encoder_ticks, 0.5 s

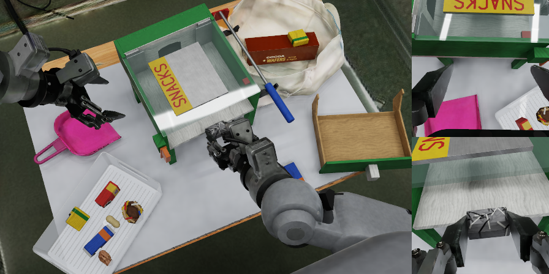R joints -60 53 -10 132 61 -34 64, 441 -110 136, 81 8 -58, 10 -99 0, 43. L joints -25 -45 58 -84 -45 29 57, 540 69 226, 6 -61 -79, -99 -11 0, 82. Camera 107 48 979, 36 -14 -92, -37 -93 0
1369,2649,1937,3550,2744,1658,2775,43,1763,1539,2711,1087,1531,2382,2693,82

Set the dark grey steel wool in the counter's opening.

1421,2645,1917,3515,2774,1670,2773,31,1761,1539,2713,1086,1530,2382,2693,84
